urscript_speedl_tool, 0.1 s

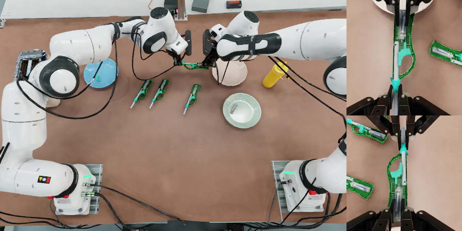R 147 953 619, -41 91 1, 2 0 100, 13. L 15 961 629, 24 97 0, 0 0 -100, 11. Camera 1050, -2 95 32, 100 2 0

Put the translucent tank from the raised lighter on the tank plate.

speedl(in_tool([-0.069, -0.099, -0.079, -0.01, -0.01, 0.03]), a=5) # right
rq_move(255) # right
speedl(in_tool([0.000, 0.000, 0.000, 0.00, 0.00, 0.00]), a=5) # left
rq_move(255) # left
